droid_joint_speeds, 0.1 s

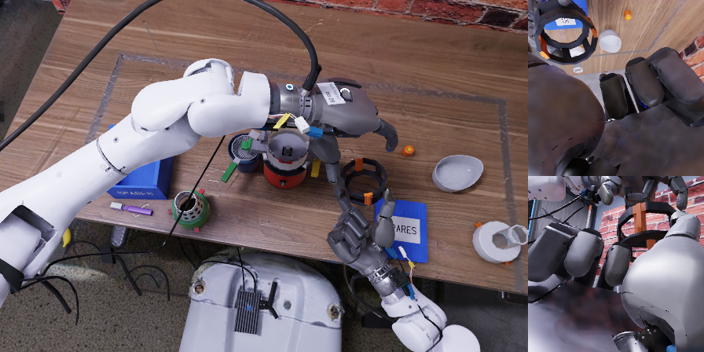R joints -77 -16 6 -90 97 -54 34, 425 -143 197, 46 16 87, -21 -94 28, 71, tips -59 -125 233, -62 -211 234, -20 -138 138, 3 -141 131, 16 -149 122. L joints 16 35 48 -108 25 -14 -36, 454 -116 247, -14 -25 -96, 73 -68 7, 93, tips -83 120 213, -86 228 212, -36 150 119, -14 155 117, 2 161 108. Camera 187 0 810, 36 6 -93, 17 -99 0

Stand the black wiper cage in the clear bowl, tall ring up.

[0.00, 0.00, 0.00, 0.00, 0.00, 0.00, 0.00, 0.71, 0.000, 0.000, 0.000, 0.000, 0.000, 0.000, 0.000, 0.000, 0.000, 0.000, 0.000, 0.000, 0.000, 0.000, 0.000, 0.03, -0.02, 0.11, 0.18, 0.09, -0.19, 0.18, 0.00, 0.000, 0.000, 0.000, 0.000, 0.000, 0.000, 0.000, 0.000, 0.000, 0.000, 0.000, 0.000, 0.000, 0.000, 0.000]
